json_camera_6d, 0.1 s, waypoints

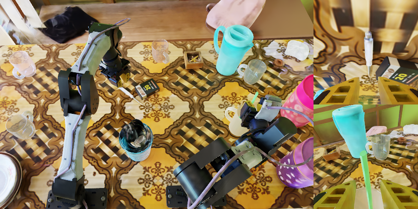R 334 2 818, 12 -70 70, 98 20 4, 31. L -140 -90 973, 22 62 75, 65 -67 37, 23. Camera 878, -1 -49 -87
{"right": {"position": [0.334, 0.002, 0.818], "rotation": [0.166, -0.686, -0.709, 0.979, 0.199, 0.037], "gripper": 0.031}, "left": {"position": [-0.140, -0.090, 0.973], "rotation": [-0.730, -0.406, 0.550, 0.648, -0.667, 0.368], "gripper": 0.023}}

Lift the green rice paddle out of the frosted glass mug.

{"right": {"position": [0.337, -0.022, 0.817], "rotation": [0.095, -0.668, -0.738, 0.990, 0.144, -0.002], "gripper": 0.032}, "left": {"position": [-0.141, -0.090, 0.973], "rotation": [-0.730, -0.404, 0.551, 0.647, -0.668, 0.368], "gripper": 0.025}}
